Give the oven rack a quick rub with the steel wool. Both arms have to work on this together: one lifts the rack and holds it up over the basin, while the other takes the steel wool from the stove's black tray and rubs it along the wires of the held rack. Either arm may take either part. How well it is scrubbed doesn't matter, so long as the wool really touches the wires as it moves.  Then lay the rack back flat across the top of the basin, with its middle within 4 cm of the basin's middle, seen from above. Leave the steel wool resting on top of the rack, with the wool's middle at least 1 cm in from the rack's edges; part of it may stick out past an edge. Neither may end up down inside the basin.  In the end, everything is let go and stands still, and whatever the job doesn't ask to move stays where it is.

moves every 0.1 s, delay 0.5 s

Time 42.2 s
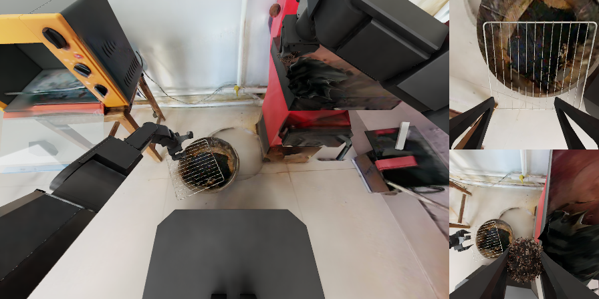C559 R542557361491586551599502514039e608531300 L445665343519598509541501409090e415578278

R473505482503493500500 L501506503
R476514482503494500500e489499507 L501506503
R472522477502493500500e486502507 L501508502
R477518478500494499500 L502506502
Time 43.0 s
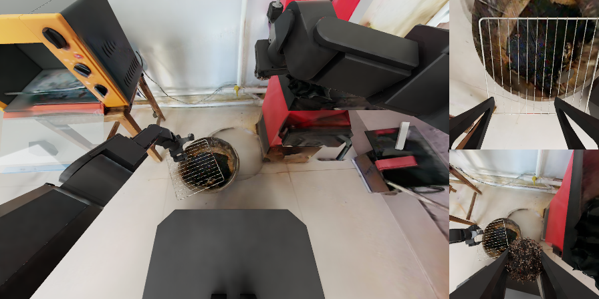C559 R527567350487583554598502521039e601532304 L445671343519598510541501409090e419578282

R485521486501495501500 L501506501
R487524489502495501500 L500507502
R486535483500495500500 L500507502
R488526487500496500500 L500505502
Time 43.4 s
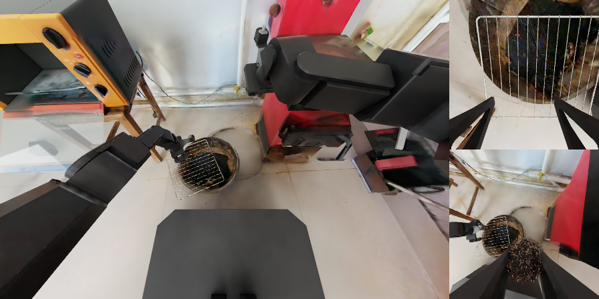C559 R521576345485582555597501525039e598538304 L445674344519598510541501409090e422577284

R488524489500496501500 L500505502
R490526493502496501500 L499507502
R490536489500496500500 L499508502
R491527490 L500505501
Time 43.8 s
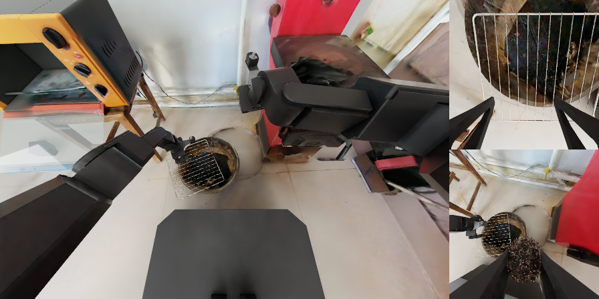C559 R518587341482580557596501529039e596546302 L445676344519598509541501409090e426576287

R491524492501497501500e495524492 L497505499498499502500
R489525494503496501500e496528491 L495508500
R490535489 L492509500
R491526494 L492510501
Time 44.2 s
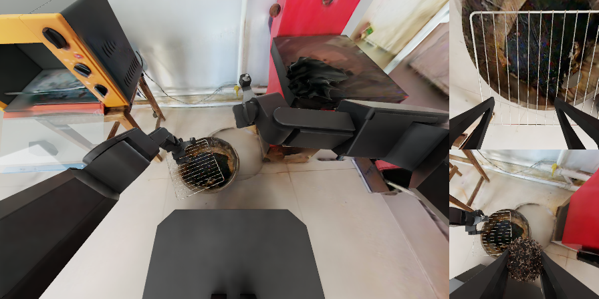C559 R515600337479580556594501534039e595557299 L446679345520597510540501408090e433574292

R492516497500498501500 L493508501
R492518497502497501500 L493507501
R494516496 L494505501
R492522492500497501500 L495505502
